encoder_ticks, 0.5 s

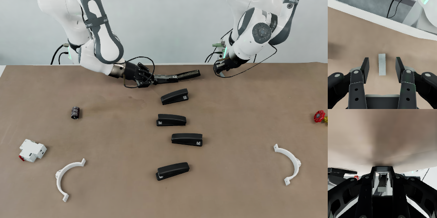R joints 2 1 34 -159 109 131 22, 254 -40 15, -7 84 -54, -100 -8 0, 29. L joints -44 -28 24 -167 -6 124 144, 210 277 32, -39 -14 -91, -33 94 0, 46. Camera 1038 -34 891, -58 3 -81, 3 100 2
2070,2060,2439,241,3289,3533,2301,29,1544,1734,2320,146,1985,3461,3683,46

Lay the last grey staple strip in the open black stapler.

2070,2060,2439,241,3289,3533,2301,0,1542,1739,2322,153,1983,3458,3682,46
